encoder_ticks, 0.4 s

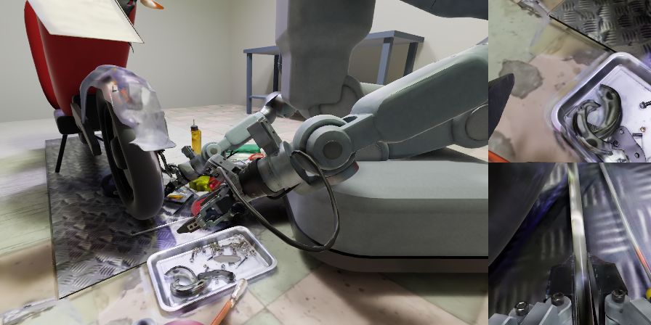R joints -58 77 -4 65 46 -2 24, 531 -136 28, 76 2 -64, -17 -96 -23, 11. L joints 119 -60 -48 -114 -25 6 15, 301 330 227, 79 -21 -57, -26 -97 0, 101. Camera 196 767 497, -1 -94 -33, -100 1 0
1390,2928,2003,2791,2574,2029,2322,11,3400,1363,1505,746,1763,2120,2214,101

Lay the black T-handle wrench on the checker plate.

1393,2920,1991,2787,2583,2035,2322,23,3400,1363,1505,746,1763,2120,2214,101
